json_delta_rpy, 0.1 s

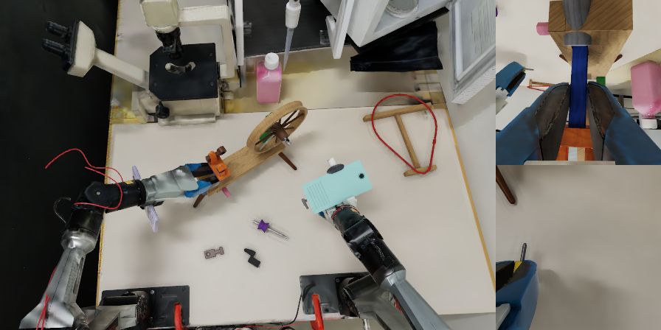R 259 -240 53, 59 3 -81, 29 -94 17, 10. L 310 52 157, 31 -71 -64, 90 43 -5, 15. Camera 46 -24 984, 32 -1 -95, -7 -100 -1

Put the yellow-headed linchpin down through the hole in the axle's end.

{"right": {"position": {"x": 7.0, "y": -0.5, "z": 11.0}, "rotation": {"roll": -5.1, "pitch": -1.0, "yaw": 6.7}, "grip": 0.00}, "left": {"grip": 0.00}}
